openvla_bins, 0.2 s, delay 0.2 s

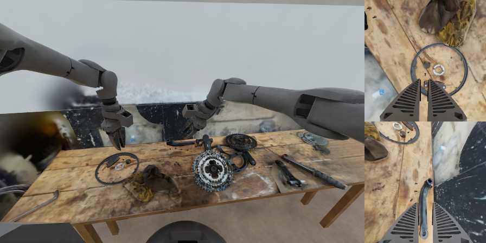R 16 68 820, -44 60 67, -14 -78 60, 33. L -310 127 735, -3 86 51, -37 47 -80, 17. Base. Camera 571, 0 -86 -50

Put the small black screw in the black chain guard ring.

done
